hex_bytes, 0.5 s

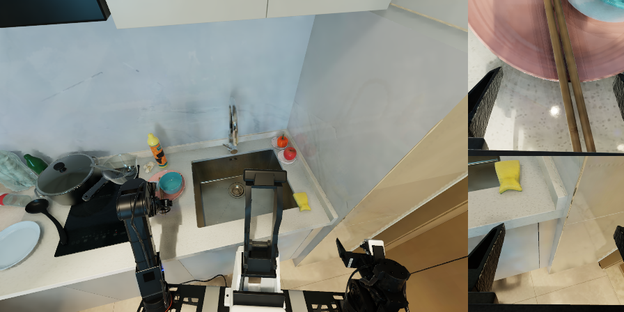R 409 724 220, 8 42 91, 100 -3 -7, 93. L -348 855 438, -8 83 54, 99 2 13, 93. Camera 883, 0 76 65, 100 1 0

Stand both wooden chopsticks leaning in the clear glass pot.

80080080080080080000077587F74190C91366E677
